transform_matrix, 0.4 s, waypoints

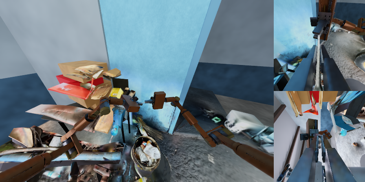R 617 -103 348, -13 99 1, 0 1 -100, 3. L 591 -54 348, 40 -81 -44, -90 -44 0, 4. Base. Camera 109 -2 739, 87 -4 -49, -4 -100 0
right matrix: 0.992 -0.001 -0.127 0.617 0.127 0.010 0.992 -0.103 0.000 -1.000 0.010 0.348; gripper: 0.003
left matrix: 0.199 -0.897 0.395 0.591 -0.394 -0.442 -0.805 -0.054 0.897 0.004 -0.442 0.348; gripper: 0.004
base: 0.000 0.000 0.000

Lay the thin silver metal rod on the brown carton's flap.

right matrix: 0.992 -0.001 -0.129 0.616 0.129 0.008 0.992 -0.103 0.000 -1.000 0.008 0.348; gripper: 0.030
left matrix: 0.199 -0.897 0.395 0.591 -0.394 -0.442 -0.806 -0.054 0.897 0.004 -0.442 0.348; gripper: 0.001
